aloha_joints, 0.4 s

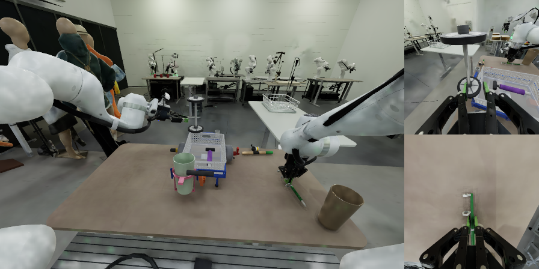R joints -10 -2 8 -141 0 139 -7, 469 -431 26, 0 0 -100, 10 -100 0, 9. L joints 17 22 -31 -102 -80 130 112, 694 107 243, 29 -91 -30, -94 -32 6, 42. Camera -102 -27 571, 88 4 -47, 6 -100 1
[0.292, 0.376, -0.540, -1.778, -1.391, 2.261, 1.961, 0.50, -0.180, -0.030, 0.141, -2.468, -0.006, 2.427, -0.117, 0.11]

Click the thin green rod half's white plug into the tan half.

[0.324, 0.337, -0.570, -1.850, -1.377, 1.980, 1.707, 0.46, -0.161, -0.117, 0.132, -2.379, 0.173, 2.229, -0.249, 0.00]
